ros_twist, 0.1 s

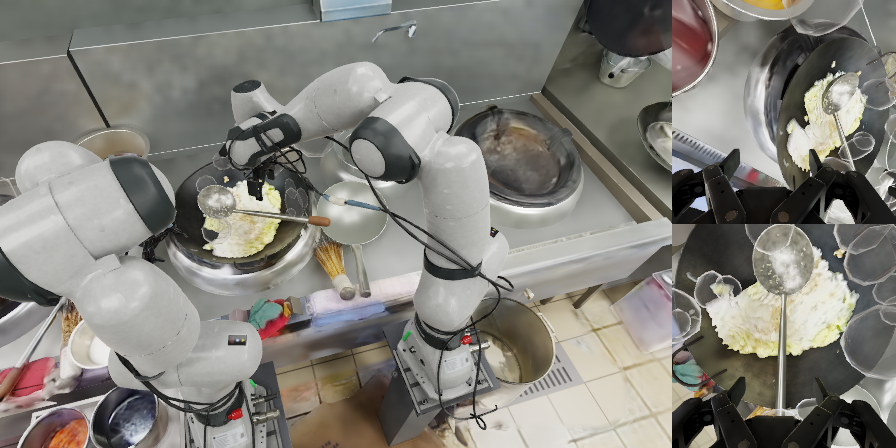R 530 50 297, -1 1 -100, 82 -57 -1, 89. L 433 344 262, 31 -38 -87, 55 -68 49, 89. Camera -315 103 1184, 58 -19 -79, -30 -95 1

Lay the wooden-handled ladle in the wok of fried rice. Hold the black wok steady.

right_twist: {linear: {x: -0.002, y: 0.006, z: 0.003}, angular: {x: 0.00, y: 0.00, z: 0.00}}
right_gripper: {position: 0.089}
left_twist: {linear: {x: 0.001, y: -0.003, z: 0.002}, angular: {x: 0.00, y: 0.00, z: 0.00}}
left_gripper: {position: 0.089}
